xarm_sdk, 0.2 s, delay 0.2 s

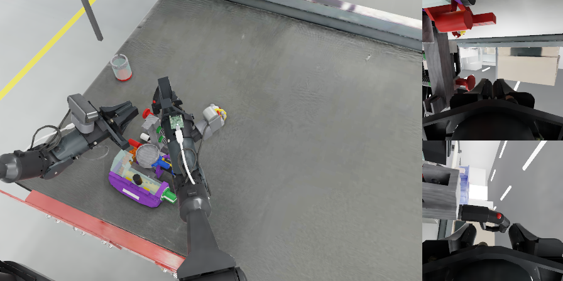R 505 47 225, 80 56 18, -23 1 97, 46. L 471 145 148, 90 -43 -8, 43 90 1, 0. Camera 131 -195 760, 46 17 -87, 35 -94 0
right.set_servo_cartesian([504.6, 47.0, 224.6, 79.3, 7.9, 123.6])
right.set_gripper_position(454)
left.set_servo_cartesian([470.7, 145.5, 148.5, 176.4, 85.4, 151.0])
left.set_gripper_position(0)

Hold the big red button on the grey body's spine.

right.set_servo_cartesian([495.9, 30.8, 248.0, 77.3, 7.4, 123.3])
right.set_gripper_position(447)
left.set_servo_cartesian([469.8, 142.7, 149.0, 179.0, 85.4, 153.6])
